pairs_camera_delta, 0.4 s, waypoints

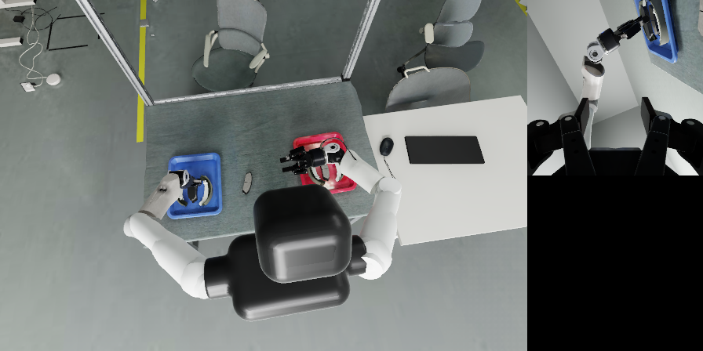R 80 -42 1120, -97 23 6, 19 65 73, 57. L -340 44 1291, 1 20 98, -100 2 1, 37. Camera 1260, -2 -36 -93

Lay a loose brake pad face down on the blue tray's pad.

R: position x=+0 y=+0 z=+0 rotation rx=+0.0 ry=+0.0 rz=+0.1 grip=+1 | L: position x=+1 y=+6 z=+9 rotation rx=-0.2 ry=-0.1 rz=-0.3 grip=+16
